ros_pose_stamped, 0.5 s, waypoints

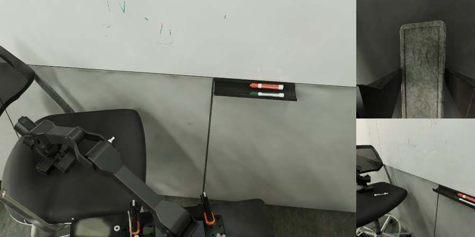R 402 421 -84, 38 8 -92, -54 -79 -29, 49. Camera -471 53 1068, 66 -6 -75, -8 -100 1
pose: {position: {x: 0.4021, y: 0.4206, z: -0.0844}, orientation: {x: -0.930, y: 0.309, z: -0.171, w: 0.101}}
gripper: {position: 0.0492}

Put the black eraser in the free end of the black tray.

pose: {position: {x: 0.4453, y: 0.3488, z: 0.0348}, orientation: {x: -0.902, y: 0.375, z: -0.186, w: 0.110}}
gripper: {position: 0.0329}
